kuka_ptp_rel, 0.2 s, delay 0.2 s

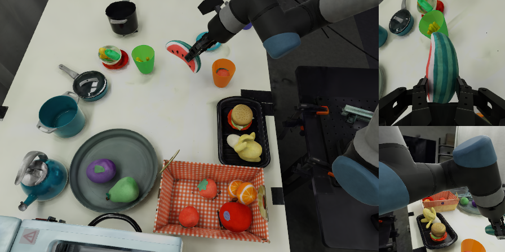R joints -235 -70 126 -166 -60 -13, 517 -294 135, 58 3 -81, -48 -79 -37, 40. Camera 499 274 750, 2 -46 -89, -100 -7 1

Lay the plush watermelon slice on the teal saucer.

PTP_REL {A1 -2.93, A2 2.36, A3 -1.31, A4 -1.34, A5 -0.04, A6 6.50}
GRIP(0.1)
